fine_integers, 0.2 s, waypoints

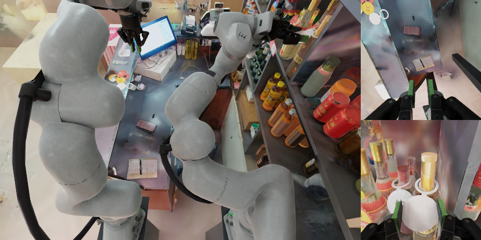R 591 -427 553, 5 -99 -12, -100 -6 6, 60. L 612 243 448, -1 0 -100, -22 -98 0, 24. Camera -123 13 991, 55 2 -83, 4 -100 0
59071,-42722,55316,13684,-12207,11472,5976,61158,24252,44817,-31221,3460,131,2360

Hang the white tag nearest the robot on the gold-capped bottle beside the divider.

58873,-42673,55242,13426,-12047,11496,1943,61183,24251,44833,-31212,3457,117,2433
